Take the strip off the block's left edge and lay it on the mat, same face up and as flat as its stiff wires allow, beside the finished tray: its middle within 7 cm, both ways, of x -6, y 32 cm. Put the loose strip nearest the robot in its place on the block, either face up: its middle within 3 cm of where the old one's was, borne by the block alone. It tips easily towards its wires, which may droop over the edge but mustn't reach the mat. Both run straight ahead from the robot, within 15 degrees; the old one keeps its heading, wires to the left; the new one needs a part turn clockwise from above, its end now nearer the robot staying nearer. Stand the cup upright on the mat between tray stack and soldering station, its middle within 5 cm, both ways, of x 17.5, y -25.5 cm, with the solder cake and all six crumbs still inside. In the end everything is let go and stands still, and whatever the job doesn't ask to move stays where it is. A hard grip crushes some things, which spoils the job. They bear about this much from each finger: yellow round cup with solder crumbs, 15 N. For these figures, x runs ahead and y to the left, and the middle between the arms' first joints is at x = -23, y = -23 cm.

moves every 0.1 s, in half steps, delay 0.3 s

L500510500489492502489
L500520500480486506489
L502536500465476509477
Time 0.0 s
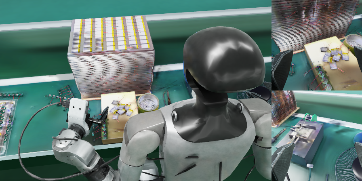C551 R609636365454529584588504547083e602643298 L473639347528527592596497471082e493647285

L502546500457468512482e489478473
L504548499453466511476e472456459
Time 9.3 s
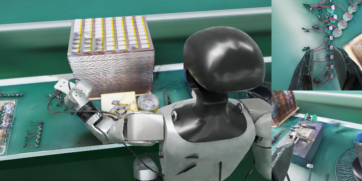C551 R609636365454529584588504547083e602643298 L443674370459588524541495591024e482644326

L512492521504506501500
L512492521504506501500
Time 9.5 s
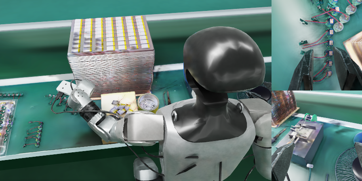C551 R609636365454529584588504547083e602643298 L443675370459589522539495592024e483644327

L512490521504506503500
L509492516502506502500
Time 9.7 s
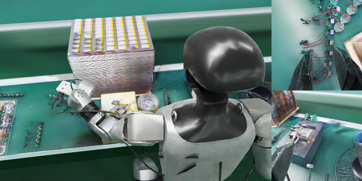C551 R609636365454529584588504547083e602643298 L444676370460589522538495592024e483644327

L506494511
L503498505
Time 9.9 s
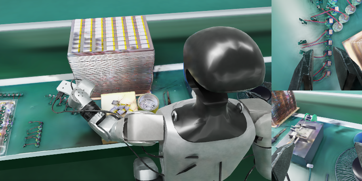C551 R609636365454529584588504547083e602643298 L444675371460589522538494592024e484644327

hold
hold
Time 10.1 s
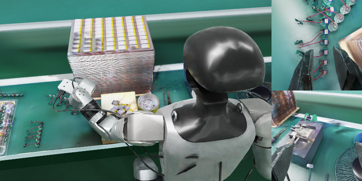C551 R609636365454529584588504547083e602643298 L445674372459588524540494591024e484644328

hold
L500516502
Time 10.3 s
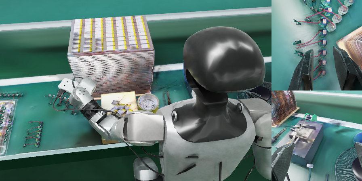C551 R609636365454529584588504547083e602643298 L445674373459588524540494591024e484644328

L501534504500502500500
L498536502
L496528499
L496518499
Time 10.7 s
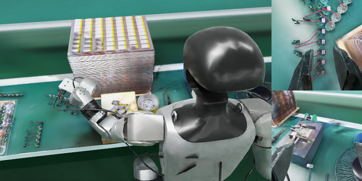C551 R609636365454529584588504547083e602643298 L445677373460588524541494591024e484644327

L495516497
L496510497500500500494
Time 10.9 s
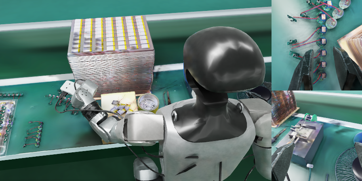C551 R609636365454529584588504547083e602643298 L446680373460588524542494591024e484645326

L496506497500500500494
L497506495500500500488
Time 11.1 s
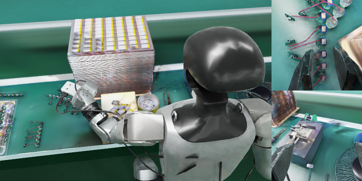C551 R609636365454529584588504547083e602643298 L446681373460588525542494591024e484645326

L499506496500498500489
L499504496498498500491
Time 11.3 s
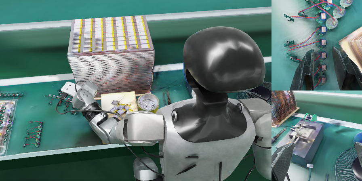C551 R609636365454529584588504547083e602643298 L445681374460588525542493591019e484645326

L499504494498498500492
L499506494498498500495
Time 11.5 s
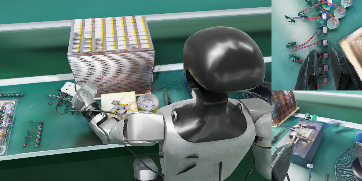C551 R609636365454529584588504547083e602643298 L445681374460588525542493590015e484645326

L501504496500500500504
L504498493
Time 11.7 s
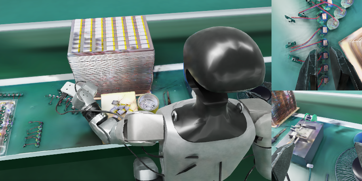C551 R609636365454529584588504547083e602643298 L445681374460588525542493590014e484645326

L506490489
L509472487
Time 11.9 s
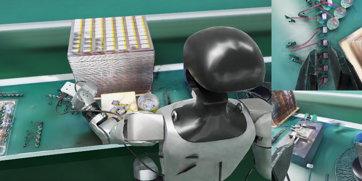C551 R609636365454529584588504547083e602643298 L445681374460588525542493591014e484645326

L510454492
L511432494503516505500
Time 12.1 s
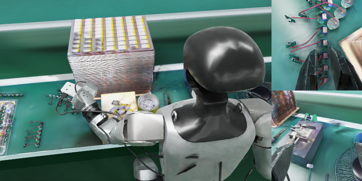C551 R609636365454529584588504547083e602643298 L445681372459588524541494591014e484645325

L514422493504532509500
L513430495504538509500
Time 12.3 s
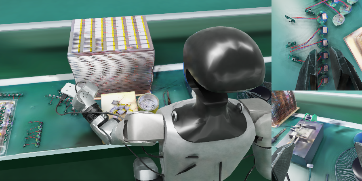C551 R609636365454529584588504547083e602643298 L446678371459589523541496591014e485646326

L515440499504534509500e427462428
L526468512504522499500e455472458
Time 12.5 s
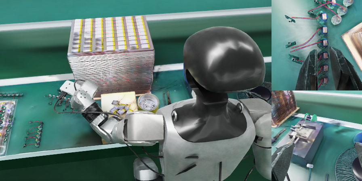C551 R609636365454529584588504547083e602643298 L447672369459588525547497588014e483645324

L529488518506512493500
L512494511505502495500
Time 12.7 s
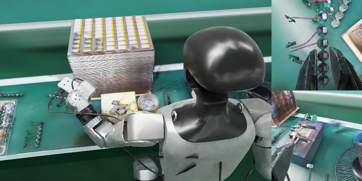C551 R609636365454529584588504547083e602643298 L445668367456586528554500584014e479643321

L503492507
L499492504
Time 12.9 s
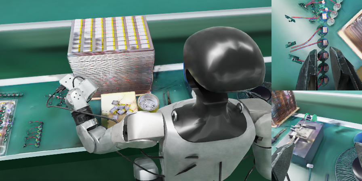C551 R609636365454529584588504547083e602643298 L448666368459586531559499580014e475641317

L499492504
L499492504
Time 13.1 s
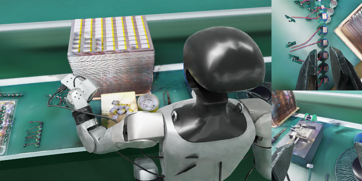C551 R609636365454529584588504547083e602643298 L449666368460586531559499580014e475641317

L498494502
L498496500
